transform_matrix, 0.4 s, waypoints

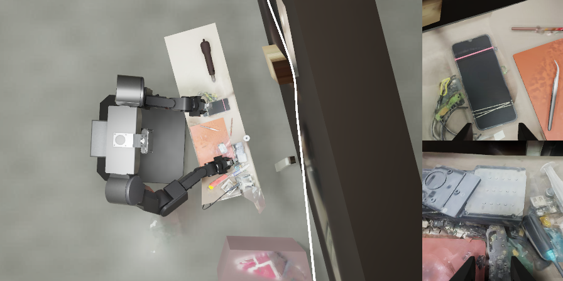R 589 -96 21, 72 26 -65, 35 -94 2, 25. L 428 182 171, 58 0 -81, 0 -100 0, 31. Base. Camera 413 13 2005, 3 0 -100, 100 5 3
right matrix: 0.602 0.347 0.719 0.589 0.235 -0.938 0.256 -0.096 0.763 0.015 -0.646 0.021; gripper: 0.025
left matrix: 0.812 0.000 0.583 0.428 0.000 -1.000 0.000 0.182 0.583 0.000 -0.812 0.171; gripper: 0.031
base: 0.000 0.000 0.000

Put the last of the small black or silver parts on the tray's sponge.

right matrix: 0.602 0.347 0.719 0.590 0.235 -0.938 0.256 -0.094 0.763 0.015 -0.646 0.019; gripper: 0.026
left matrix: 0.812 0.000 0.583 0.428 0.000 -1.000 -0.001 0.182 0.583 0.001 -0.812 0.171; gripper: 0.032
